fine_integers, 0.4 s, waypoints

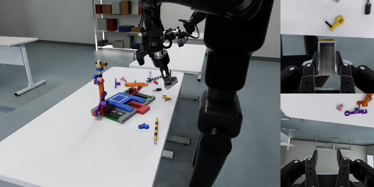R 460 -349 235, 86 23 -46, -28 96 -5, 44. L 246 -1 135, -19 -45 -87, 37 -86 36, 34. Camera 28 912 470, 34 -85 -40, -93 -37 0
45970,-34942,23489,-3197,20277,1266,4378,24566,-137,13457,26476,4562,-3775,3384

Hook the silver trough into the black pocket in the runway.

45970,-34943,23488,-3198,20276,1266,4536,30777,5167,9732,29222,950,89,0
